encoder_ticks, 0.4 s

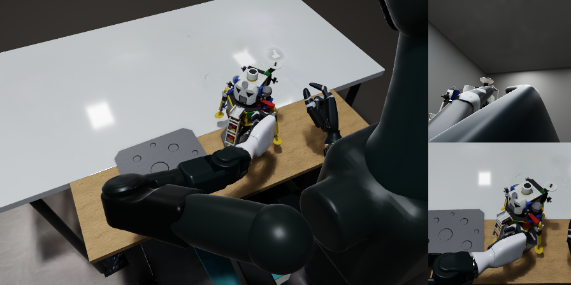R joints -3 -13 25 -12 -21 -10 -51, 387 -171 255, 62 34 70, 36 -92 13, 17, tips -31 63 213, -23 97 206, -28 67 143, -46 80 131, -69 89 130. L joints -56 39 -84 -28 111 0 -17, 389 -18 153, 72 -41 -57, -28 -91 30, 7, tips 10 80 216, 3 110 212, 16 73 153, 34 84 140, 58 94 142. Camera -140 383 901, 56 -28 -78, -45 -89 0
2012,1903,2337,1911,1814,1931,1466,17,-31,63,213,-23,97,206,-28,67,143,-46,80,131,-69,89,130,1410,2495,1091,1732,3310,2045,1858,7,10,80,216,3,110,212,16,73,153,34,84,140,58,94,142

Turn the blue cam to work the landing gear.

2012,1903,2337,1911,1814,1931,1466,23,-31,63,213,-23,97,206,-28,67,143,-46,80,131,-69,89,130,1390,2547,1086,1785,3299,2068,2018,0,10,80,216,3,110,212,16,73,153,34,84,140,58,94,142
